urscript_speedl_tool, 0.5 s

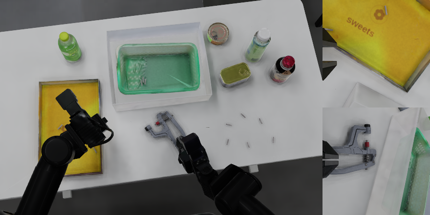R 67 1339 262, -37 64 67, 88 0 48, 3. L -201 1266 288, -2 97 22, 79 -13 60, 23. Camera 1368, 0 96 27, 100 0 0

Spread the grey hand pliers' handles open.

speedl(in_tool([-0.006, 0.001, 0.003, 0.00, 0.00, 0.00]), a=5) # right
rq_move(250) # right
speedl(in_tool([-0.022, -0.065, 0.029, 0.12, -0.14, -0.19]), a=5) # left
rq_move(198) # left
